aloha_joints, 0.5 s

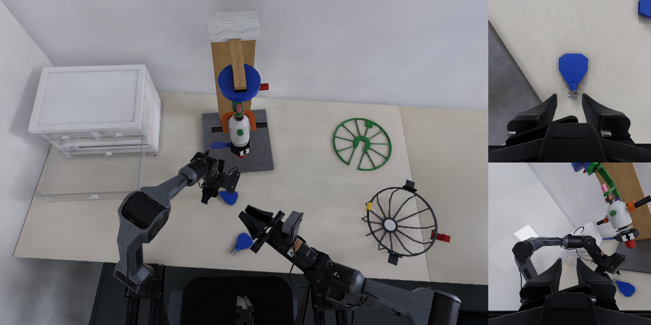R joints 62 56 -23 27 -33 14, 165 -16 313, 57 82 1, 65 -45 -61, 25. L joints -33 116 -71 -7 49 83, 312 94 34, -2 -10 -100, -95 30 -1, 44. Camera -6 -3 1088, 37 0 -93, 6 -100 2
[-0.580, 2.016, -1.246, -0.126, 0.856, 1.445, 0.44, 1.079, 0.974, -0.400, 0.464, -0.570, 0.252, 0.26]

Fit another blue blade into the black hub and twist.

[-0.589, 2.045, -1.219, -0.143, 0.816, 1.460, 0.45, 1.079, 0.974, -0.400, 0.464, -0.570, 0.252, 0.24]
